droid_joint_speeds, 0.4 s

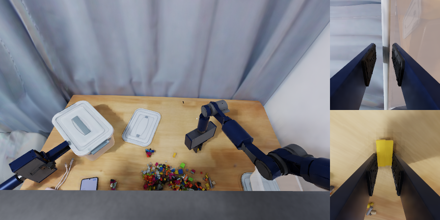R joints -57 95 69 -46 7 84 -12, 491 -183 17, -8 -4 -100, 51 -86 -1, 20. L joints -68 -64 85 -60 35 -75 48, 433 439 165, 73 -69 0, 1 0 -100, 23. Torso joints 646. Base. Camera 119 2 824, 62 -1 -78, 0 -100 1

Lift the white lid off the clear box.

[0.00, 0.00, 0.00, 0.00, 0.00, 0.00, 0.00, 0.90, 0.00, 0.00, 0.00, 0.00, 0.00, 0.00, -0.01, 1.00, 0.000, 0.000, 0.000, 0.000]
